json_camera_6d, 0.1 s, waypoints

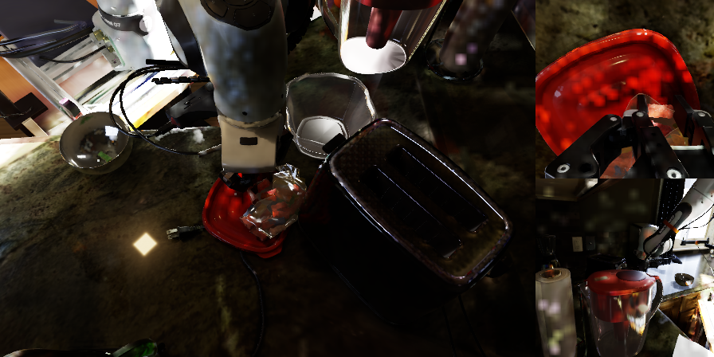R -14 4 604, 2 48 88, 73 -61 31, 31. Camera 568, 0 -46 -89
{"arm": {"position": [-0.014, 0.004, 0.604], "rotation": [-0.682, -0.634, 0.365, 0.731, -0.606, 0.313], "gripper": 0.031}}

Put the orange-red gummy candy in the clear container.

{"arm": {"position": [-0.012, 0.005, 0.602], "rotation": [-0.688, -0.629, 0.363, 0.725, -0.615, 0.310], "gripper": 0.000}}
